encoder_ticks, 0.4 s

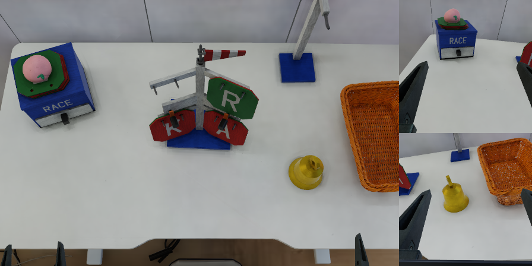R joints 4 10 -5 3 -4 9, 127 -336 218, 99 0 -10, -2 -99 -14, 97. L joints 0 -1 -2 -1 3 -5, 116 341 226, 100 5 5, 5 -100 8, 97. Camera 39 25 1035, 36 0 -93, -1 -100 0
2099,2159,1987,2080,2003,2153,97,2048,2038,2031,2042,2080,1990,97

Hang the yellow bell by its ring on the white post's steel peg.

2301,2555,1809,2192,1777,2484,97,2048,2038,2031,2042,2080,1990,97
